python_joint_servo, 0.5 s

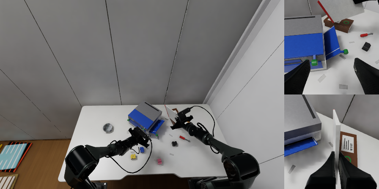R joints 13 89 -42 32 -1 -48, 396 -215 188, 75 20 -63, 40 -90 18, 5. L joints -43 96 -35 4 -27 -2, 302 13 165, 61 -62 -50, -71 -70 1, 75. Camera -84 59 985, 67 -3 -74, -3 -100 2
right.servo_j([0.220, 1.545, -0.740, 0.557, -0.017, -0.832])
right.gripper.move(0.005)
left.servo_j([-0.742, 1.678, -0.613, 0.063, -0.464, -0.029])
left.gripper.move(0.075)

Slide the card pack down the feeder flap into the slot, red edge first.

right.servo_j([-0.102, 1.426, -0.766, 0.970, 0.668, -0.681])
right.gripper.move(0.000)
